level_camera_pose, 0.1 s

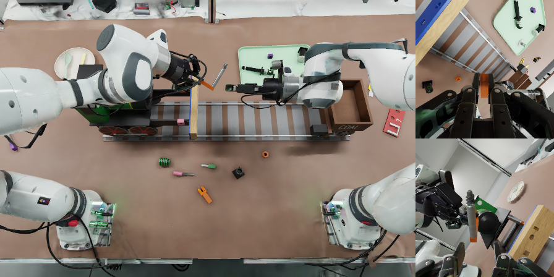R 68 741 466, -98 14 13, 19 81 55, 40. L -37 723 487, 58 79 19, 51 -54 67, 11. Camera 1039, -1 94 35, 100 1 0
R517685367402514513519581555040 L491681372558579519551446567011

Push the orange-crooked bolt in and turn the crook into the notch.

R526682357404521516526560576000 L491681372558579519551446567000
